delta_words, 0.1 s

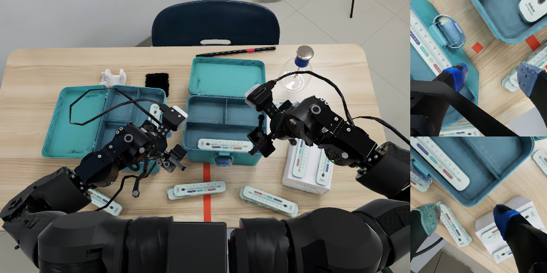R 132 670 280, -20 94 27, 74 -4 67, 54. L -92 732 268, 24 92 32, 77 2 -64, 53. Camera 888, -1 93 37, 100 1 0

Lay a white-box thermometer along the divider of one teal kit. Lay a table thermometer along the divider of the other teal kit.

R right 22 down 5 near 4 cw 9 open 1 L right 10 down 7 near 16 cw 7 open 1
